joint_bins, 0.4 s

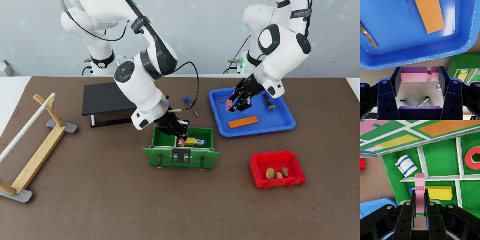R joints 14 19 17 -110 28 144 27, 559 -3 105, 7 49 -87, -27 -83 -49, 13. L joints -27 -14 5 -147 -39 134 -73, 405 199 107, -3 -48 -88, 99 -12 3, 55. Camera 1034 -25 847, -60 1 -80, 1 100 1

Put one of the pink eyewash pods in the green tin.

134 131 122 131 123 129 137 0 141 125 120 101 164 141 134 45
